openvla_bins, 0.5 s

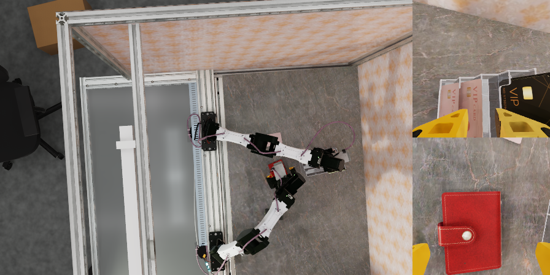R 371 178 1936, 4 -41 91, 91 -37 -21, 92. L 630 108 1908, 64 2 77, 20 96 -19, 23. Camera 2000, 2 0 -100

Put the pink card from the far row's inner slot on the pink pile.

127 127 130 107 112 127 255 130 127 135 128 128 128 63
